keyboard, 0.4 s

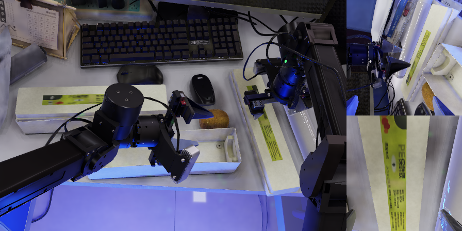R 294 761 448, 0 100 -4, 98 1 20, 83. L 105 672 354, 92 33 24, -24 91 -35, 76. Camera 848, 7 87 49, 100 -8 0

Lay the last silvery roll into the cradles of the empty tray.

R> d49 i12 e1 j4 x13 L> x1
